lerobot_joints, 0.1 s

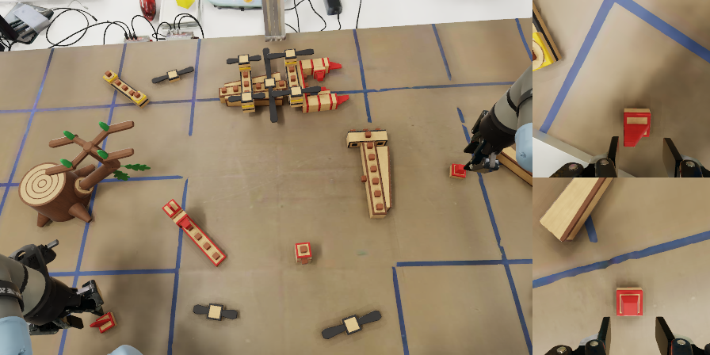R joints 68 -75 114 -129 -90 83, 528 -436 77, 0 0 -100, -97 26 0, 42. L joints -50 -60 -149 -71 92 9, 216 388 74, -16 -10 -98, 51 -86 0, 41. Camera 181 -18 786, 41 5 -91, -2 -100 -7
{"right_j1.pos": 68.2, "right_j2.pos": -74.8, "right_j3.pos": 113.7, "right_j4.pos": -129.5, "right_j5.pos": -89.6, "right_j6.pos": 83.3, "right_grip.pos": 48, "left_j1.pos": -50.4, "left_j2.pos": -60.3, "left_j3.pos": -149.4, "left_j4.pos": -70.7, "left_j5.pos": 91.8, "left_j6.pos": 9.0, "left_grip.pos": 47}

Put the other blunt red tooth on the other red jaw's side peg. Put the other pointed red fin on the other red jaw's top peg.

{"right_j1.pos": 68.1, "right_j2.pos": -74.6, "right_j3.pos": 113.8, "right_j4.pos": -129.9, "right_j5.pos": -89.7, "right_j6.pos": 83.2, "right_grip.pos": 48, "left_j1.pos": -50.4, "left_j2.pos": -60.2, "left_j3.pos": -149.5, "left_j4.pos": -70.7, "left_j5.pos": 91.8, "left_j6.pos": 9.0, "left_grip.pos": 48}
